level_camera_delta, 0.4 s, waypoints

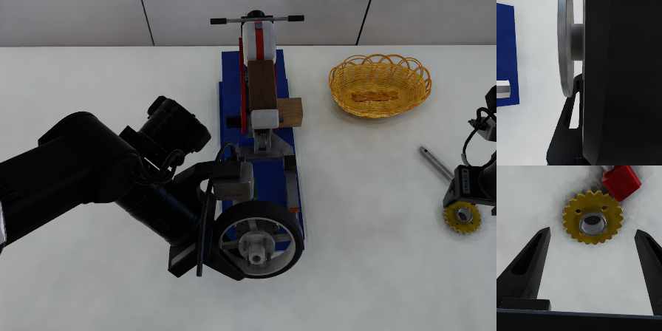R 343 639 250, 0 100 2, 99 0 -15, 72. L -14 542 136, 68 62 -40, -2 -52 -85, 22. Camera 684, 0 89 45, 100 0 0

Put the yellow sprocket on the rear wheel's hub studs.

R500530497499498500501 L500500500500500500478
